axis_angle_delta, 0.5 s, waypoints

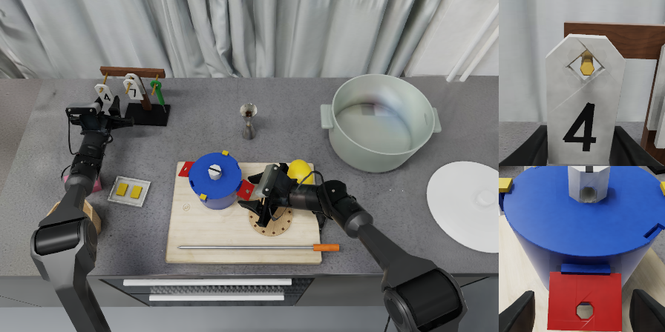R 364 10 90, 31 81 -50, 93 -36 1, 62. L 628 391 112, 100 -3 -8, -3 -100 -1, 36. Camera 3 -2 870, 48 1 -87, 0 -100 -1

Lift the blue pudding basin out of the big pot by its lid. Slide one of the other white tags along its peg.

right position: 0.0 0.0 0.0; rotation: 0.61 0.01 -0.79 0.1; gripper: 6.2
left position: 0.0 0.0 0.0; rotation: -0.90 -0.43 0.13 0.2; gripper: 5.0
